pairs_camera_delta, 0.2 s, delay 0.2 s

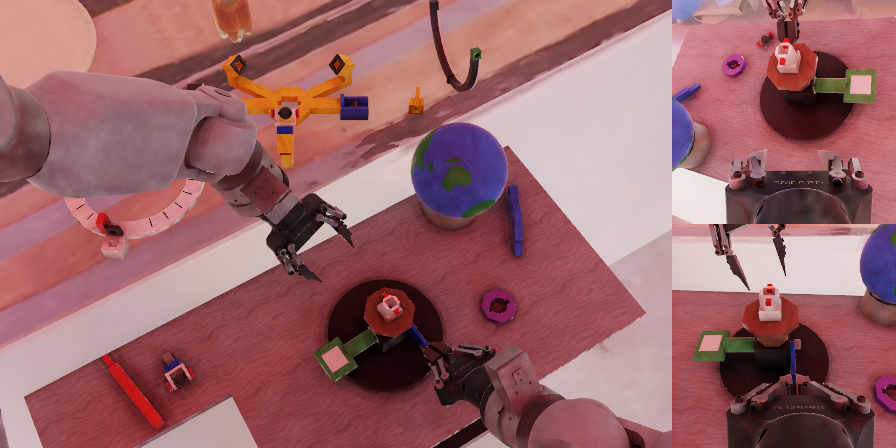R 122 167 966, -40 -21 89, 83 -49 26, 6. L -2 53 988, 47 51 72, -69 72 -6, 63. Camera 882, 0 -46 -89

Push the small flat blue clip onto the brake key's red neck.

R: position x=-2 y=-5 z=+2 rotation rx=-0.1 ry=+0.2 rz=+0.1 grip=-6 | L: position x=+0 y=+0 z=+0 rotation rx=-0.1 ry=+0.0 rz=+0.0 grip=+1
